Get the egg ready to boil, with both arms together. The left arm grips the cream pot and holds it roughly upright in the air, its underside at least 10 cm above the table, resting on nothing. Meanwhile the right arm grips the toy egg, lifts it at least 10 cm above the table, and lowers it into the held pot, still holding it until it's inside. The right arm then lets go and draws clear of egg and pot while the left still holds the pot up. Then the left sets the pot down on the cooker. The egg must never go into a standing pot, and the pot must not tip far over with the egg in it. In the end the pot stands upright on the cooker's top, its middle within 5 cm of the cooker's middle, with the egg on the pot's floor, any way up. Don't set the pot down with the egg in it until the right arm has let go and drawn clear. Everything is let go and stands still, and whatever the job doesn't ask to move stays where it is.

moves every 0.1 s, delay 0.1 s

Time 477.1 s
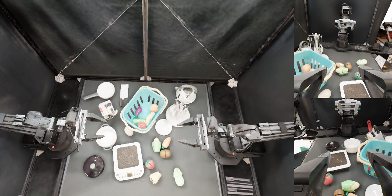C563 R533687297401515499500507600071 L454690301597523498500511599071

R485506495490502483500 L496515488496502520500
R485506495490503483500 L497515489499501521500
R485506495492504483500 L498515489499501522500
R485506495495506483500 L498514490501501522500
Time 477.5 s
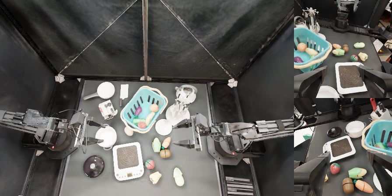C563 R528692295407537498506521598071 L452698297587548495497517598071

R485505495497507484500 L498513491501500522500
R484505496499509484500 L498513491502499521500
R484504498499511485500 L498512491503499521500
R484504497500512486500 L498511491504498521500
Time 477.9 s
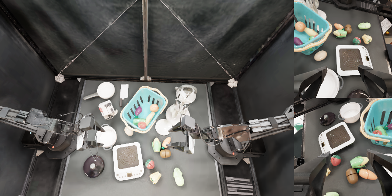C563 R523696293418558504521524595071 L451706294570572496491514598071

R484504497501514488500 L498511492505497521500
R484504497503515490500 L499510491507498520500
R483503497505516492500 L499509492508498520500
R483502498507517494500 L499509492509497519500
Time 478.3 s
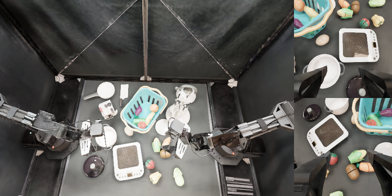C563 R517701292432571518541518589071 L449713291547588504484504599071

R484501497508518496500 L499508493509496518500
R485500498509518499500 L499507493511496517500
R485500498510518501500 L499507493512496517500
R485499499511518503500 L500507493513496517500
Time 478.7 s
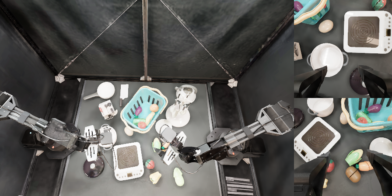C563 R512706290443573539561506579071 L447719289522596518479487597071

R486498499512517505500 L500506493514496516500
R487497499512516507500 L500505493515495514500
R488496499512515508500 L500504494514496513500
R491493500508510507500 L501500495510498508500
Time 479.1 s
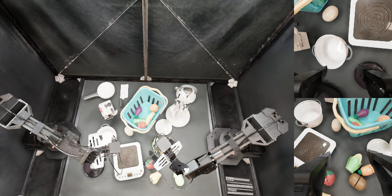C563 R507709289452564559576498565071 L446725288499593536479465591071

R493491500506507507500 L501499496509498505500
R494490500505506507500 L501499496509497505500
R494491500505506507500 L501499496510497506500
R495490500503505506500 L502497497507498503500
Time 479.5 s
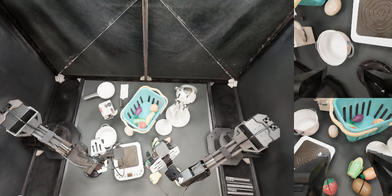C563 R505711289455557569582496557071 L445728287487587547480452585071

R496489500501503504500 L502497497508498503500
R498488501500501504500 L502498496509498504500
R499489501500501504500 L501497496507499503500
R498488501500501504500 L502494497504500500500
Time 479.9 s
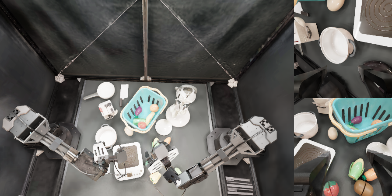C563 R504711289456555571583495555071 L444730287479581555482441579071

R499489501500501503500 L503492498
R499489501499501503500 L503492498
R499488500499500504500 L503492498500500497500
R499488500499500504500 L503492499
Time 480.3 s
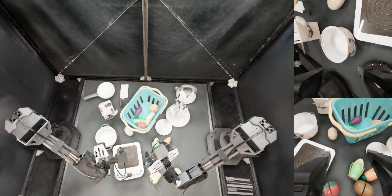C563 R504711289456554571583495555071 L444731287477579557483439578071

R499488501500500503500 L503492498500500497500
R499488501499500504500 L503492499
R499488501499500504500 L503492499500500497500
R499488501500500504500 L503492498
R499488502500501504500 L503492499
R499488501499501503500 L503492498499500497500
R500489501499501503500 L503492498500501497500
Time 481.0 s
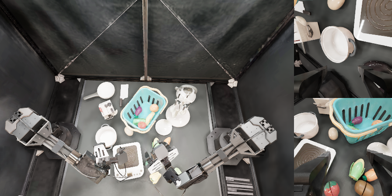C563 R504711289456554571583496555071 L444731287477579557483439577071

R499489501499501503500 L503492498500501497500
R499488502500500504500 L503492499500500497500
R499488502500500504500 L502492499499500497500
R499489501500500503500 L502492499499500497500
R500489502499501503500 L502492499499500497500
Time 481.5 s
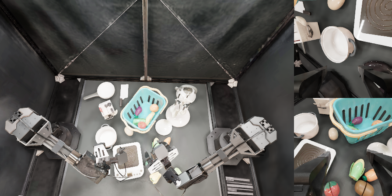C563 R504711289455554571583496555071 L444731287477579557483439577071

R500489502499501503500 L503492498500501497500
R500489502499501503500 L502492499
R500489502499501503500 L502493499
R500488502500501503500 L502493499
R500488502500501503500 L502493499
R499489501500500503500 L502493499
R499489501499500504500 L502493498
R499489501499500503500 L502494499
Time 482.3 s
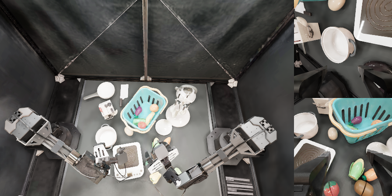C563 R504711289456554571583496555071 L444730287478579557483439577071

R499489501500500503500 L501497499
R500488502500501503500 L501497499
R500488502500501503500 L501497499
R499489501499501503500 L504511506
R499489501499500504500 L506523513500501498500
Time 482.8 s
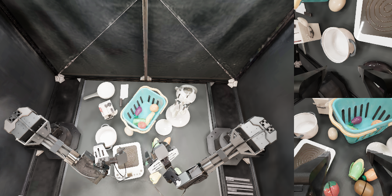C563 R504711289456554571583496555071 L445730286479579557482439578071

R499488501499500504500 L505523514
R499489501500500503500 L500525513502500500500
R500488502500501503500 L498526511
R499488502500500503500 L497525510
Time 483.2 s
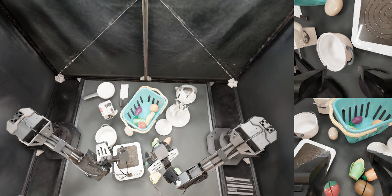C563 R504711289456554571583496555071 L447738289483580558482440578071

R499488502500500503500 L498521509501501501500
R499489501499500504500 L496517510
R499489501499500504500 L495514510
R500488502500501503500 L496512510
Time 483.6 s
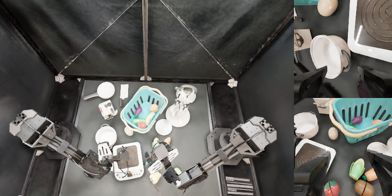C563 R504711289455555571583496555071 L447743291484580558483440578071

R500488502500501503500 L495511510
R500488502500501503500 L495510510
R499489501499500504500 L495510509
R499489501499500504500 L496510509
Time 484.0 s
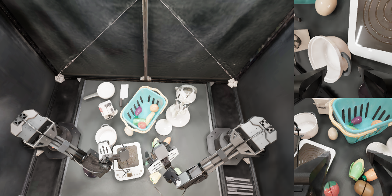C563 R504711289456554571583496555071 L446746293484580558483440578071

R499489501500500503500 L496507507
R500489502500501503500 L496505506
R500488502500501503500 L496503505
R499489501499501503500 L496503504
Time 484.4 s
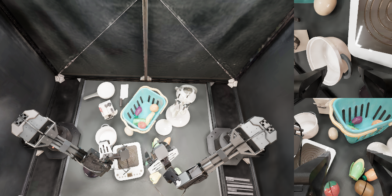C563 R504711289456554571583496555071 L446747294484580558483440578071

R499489501499500503500 L496503504
R499489501499500503500 L496503504
R499488501499500504500 L495503505
R499488502500501504500 L496503505
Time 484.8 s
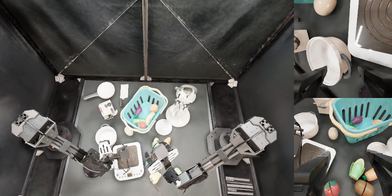C563 R504711289456555571583496555071 L446747294484580558483440578071

R500488502500501503500 L497502503
R500488502500501503500 L497502503
R499489501500500503500 L497502503
R499489501499500503500 L497502503
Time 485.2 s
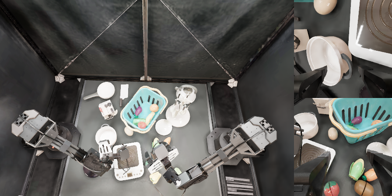C563 R504711289456554571583496555071 L446747294483580558483440578071

R499489501499500504500 L497502503
R499489501499501503500 L497502503
R500488502500501503500 L498502502
R500489502500501503500 L498502502
R499489502500500503500 L498502502
R499488501499500504500 L498502502
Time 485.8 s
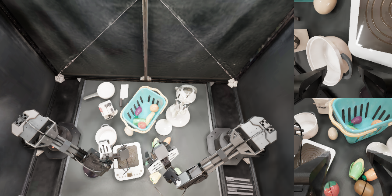C563 R504711289456554571583496555071 L446747294483580558483440578071

R499488501499500504500 L498501502
R499488502500500503500 L498501502
R499489502500501503500 L498501502
R499488502500501504500 L499501502
R499488502500500504500 L499501502
R499489501500500503500 L499501502
R500489501499501503500 L499501501
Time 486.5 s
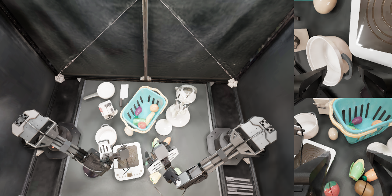C563 R504711289456554571583496555071 L446748294483579558483439578071

R500489501499501503500 L499501501
R499489501499501503500 L499500501
R499489501500500503500
R499489502500500503500
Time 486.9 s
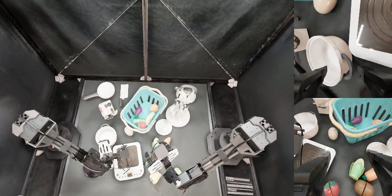C563 R504711289456554571583496555071 L446748294483579558483439578071

R499488502500500504500 L499500501500499500460
R499489501499501503500 L499500501500499500460
R499489501499501503500 L499500501500500500460
R500489502499501503500 L499500501500500500462
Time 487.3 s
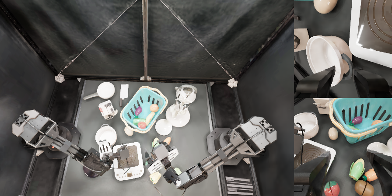C563 R504711289456554571583496555071 L446748295482579558483439577032

R499489502500500503500 L500500500500500500474
R499489502500500503500 L499500500500500500476
R499488502500500504500 L500500501500500500476
R499489501499501503500 L500499500500500500476
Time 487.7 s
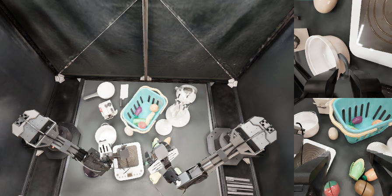C563 R504711289456554571583496555071 L445748295482579558483439577024

R500489502499501503500 L496485497
R500489502500501503500 L493471493
R499489502500500503500 L495474493
R499489502500500503500 L494472489499507499490
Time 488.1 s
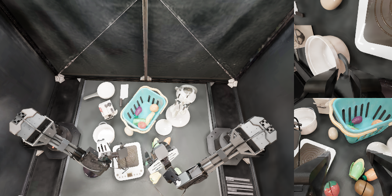C563 R504711289456555571583496555071 L443744295480578559482438576024

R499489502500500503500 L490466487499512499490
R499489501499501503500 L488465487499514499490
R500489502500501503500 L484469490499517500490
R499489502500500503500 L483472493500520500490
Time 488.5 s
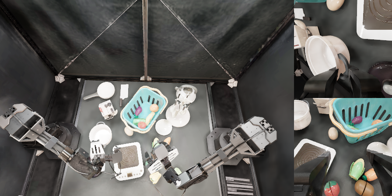C563 R504711289456555571583496555071 L440733291488579560492439579024

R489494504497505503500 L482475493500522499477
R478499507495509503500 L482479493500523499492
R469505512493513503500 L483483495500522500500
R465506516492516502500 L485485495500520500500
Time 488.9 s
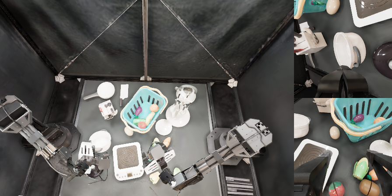C563 R499714289460557572586497551071 L433725289504579561511439579000

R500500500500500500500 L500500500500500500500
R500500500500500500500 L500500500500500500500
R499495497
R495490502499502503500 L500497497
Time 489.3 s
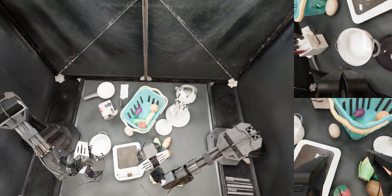C563 R496719289465560572589496546071 L430723290508579560516439578000

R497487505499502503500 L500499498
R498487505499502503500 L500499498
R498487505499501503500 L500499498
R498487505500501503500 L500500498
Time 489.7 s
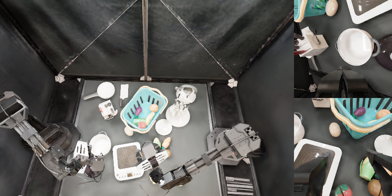C563 R495720289466560572589496546071 L430723289509580560517440578000

R498487505500501504500 L502506492500500501540
R498487504500501504500 L503511486500498501540
R498487505500501503500 L506519477500495500540
R499487504499501503500 L509523469500493500530
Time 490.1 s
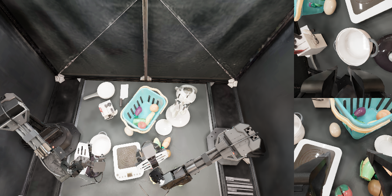C563 R495720289466560572589496546071 L431726288506579561515439578036

R499487504499502503500 L508525471499493500517
R499487504500502504500 L507524475499495500506
R498487504500501504500 L506522484499497500500
R498486505500501504500 L504521490
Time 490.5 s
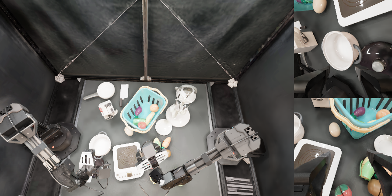C563 R495720289466560572589495546071 L433735281500578562508438578059

R498487504500501503500 L503519495
R498487504500501503500 L502518500
R498487504500501503500 L500513502
R498487504499501504500 L500511504
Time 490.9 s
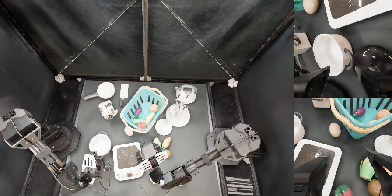C563 R495720289466560572589495546071 L434741279501579561508439579059

R498487504499501504500 L500510506
R498487505500501504500 L501510506
R499487504500501503500 L501507504
R499487505500502503500 L500506504
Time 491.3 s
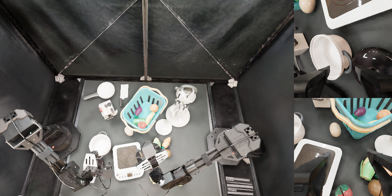C563 R495720289466560572589496546071 L434744281501579561508439579059

R499487504500501503500 L500506505
R499487504500501503500 L500507505
R499487504499501503500 L500508506
R498487504499501504500 L500506504
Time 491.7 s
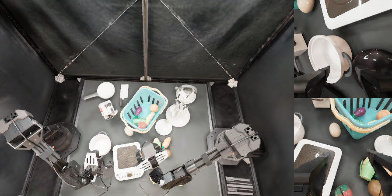C563 R495720289466560572589495546071 L434746282501579561508439579059

R498487504499501504500 L499503502
R499487505500502503500
R499487504500501503500
R499487504500501503500
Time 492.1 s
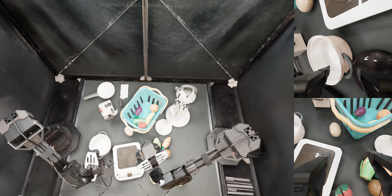C563 R495720289466560572589495546071 L434747283501579561508439579059

R498487505500501504500
R498487505499502504500
R499487504499501503500
R499488504500501503500
R498487505500501504500
R498486505499501504500
R499487505500502503500
R499487505500502503500
R499487505500502503500
R498487504499501504500
R498487503499501504500
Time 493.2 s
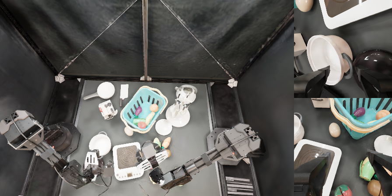C563 R495720289466560572589495546071 L434747283501579561508439579059

R499487504499501503500
R499487504499501503500
R499487504500501504500
R498486504500501504500
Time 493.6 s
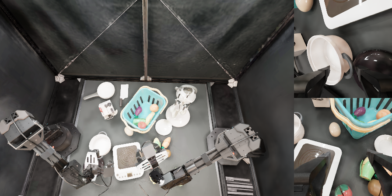C563 R495720289466560572589495546071 L434747283501579561508439579059

R498486505500501504500
R499487505499501503500
R499487505499502503500
R499486504499501504500
R499486504500501504500
R498486504500501504500
R499486505500502503500 L501500500500500500460
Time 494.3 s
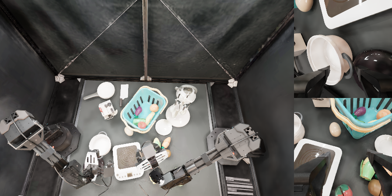C563 R495720289466560572589496546071 L434747283501579561508439579059

R499487505500502503500 L500500500499499500460
R499487505500501504500 L501500500500500500460
R499487504499501503500 L501499500500500499473
R499487504499501503500 L501499500500500499476
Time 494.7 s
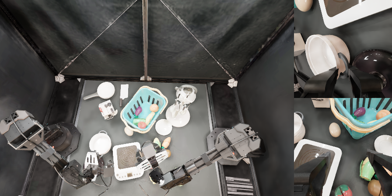C563 R495720289466560572589495546071 L434748283500579561508439579024

R499487504499501504500 L501499501500500500476
R499486504500501504500 L501499501500500500476
R499486504500501503500
R499487505500501503500
R499486505500502504500
R499487505500502504500
R499486504500501504500
R498486505499501504500
R499487504499501503500
R499487505499501503500
R499487504500501503500
R499486504500501504500
R499486504500501504500
R499487505500501503500
R499487505500501503500
R499487505500502503500
R499487505500502503500
R499486505499502504500
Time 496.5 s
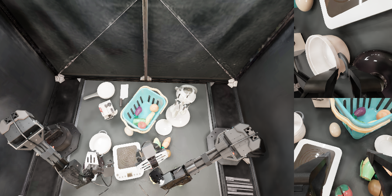C563 R495720289466560572589495546071 L434748283500579561507439579024

R499487504499501504500
R498487504499501503500
R499487504500501503500
R499486504500501504500
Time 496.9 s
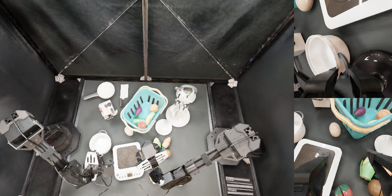C563 R495720289466560572589495546071 L434748283500579561507439579024

R499486504500501504500
R499486505500501504500
R499486505500501504500
R499486505499501503500
R499487505499501503500
R499487504499501504500 L499487499
R499487504500502504500 L498474499500501500490
R499486504500502503500 L495464499499505499490
R499486504500501503500 L493461498499509499490
R499487504499501504500 L494473496499507499490
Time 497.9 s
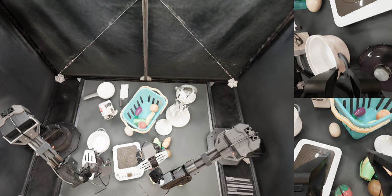C563 R495720289466560572589495546071 L432737284503579561511439579024

R499487504499501504500 L493476497500510500490
R499487504500501503500 L490474498500514500490
R489489509497506504500 L488473498500517499490
R478491513495510504500 L486477499501518500490
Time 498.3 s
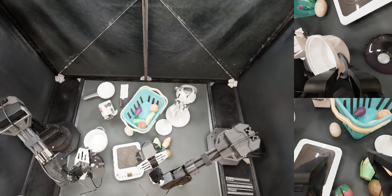C563 R495720289466561572589496545071 L429728283510580559520440578024

R468495518492515504500 L487480499501517500490
R464496520491518504500 L487482500501515500490
R472494517493514504500 L491488500501511500490
R475497518493514504500 L491487500502512500490
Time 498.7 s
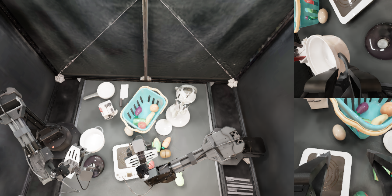C563 R484723294477566571595500531071 L424720283521580555534441573024

R473501518492516504500 L490485500502514500490
R480498515494513504500 L492489500502512500490
R485499518494512504500 L493492500501509500490
R487499516494511504500 L494493500502508500490
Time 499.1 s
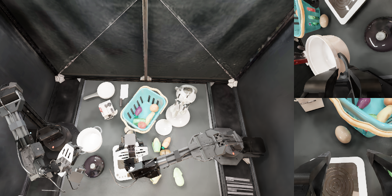C563 R477728299488572569599502515071 L421715284529580552544441568024

R488500514494511504500 L495494499502508500490
R490497514496510504500 L496495498502507500490
R492494513497509505500 L498498499502504500490
R494492511497507505500 L500501498
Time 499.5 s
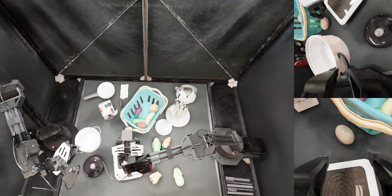C563 R473734302495575566600502505071 L419712284533580550548441564024

R495490510497506505500 L500503498
R496489509498506504500 L501503498
R495489509498506504500 L501503498
R495488510498506505500 L501503498
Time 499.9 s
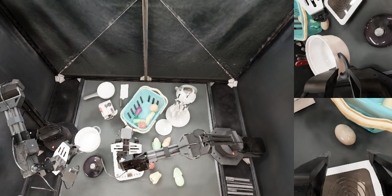C563 R472737304498577563600503500071 L419712284533580550549440564024

R496488509498505505500 L501503498
R497485508499504505500 L501503498
R497483506500503504500 L501503498
R496482505500502504500 L501503498
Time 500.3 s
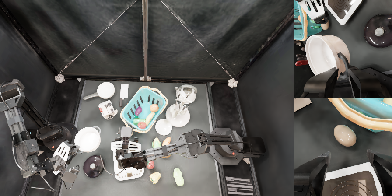C563 R472739305500578562600503496071 L419712284533580550549440564024

R497481505500502504500 L500502499
R497481504500501504500
R497480504500501505500
R497480504500501505500
